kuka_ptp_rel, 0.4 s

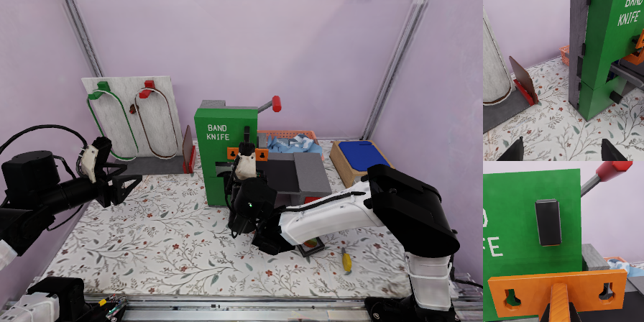R joints 74 118 72 61 76 -14, 295 -5 254, 99 -7 9, -7 -100 -2, 12. L joints -4 36 32 -15 32 10, 252 293 252, 76 -59 -26, -61 -79 -1, 66. Camera -174 6 647, 77 1 -64, 0 -100 -1

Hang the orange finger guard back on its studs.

R: PTP_REL {A1 -0.02, A2 0.06, A3 0.19, A4 -0.03, A5 0.08, A6 -0.10}
R: GRIP(0.0)
L: GRIP(65.8)
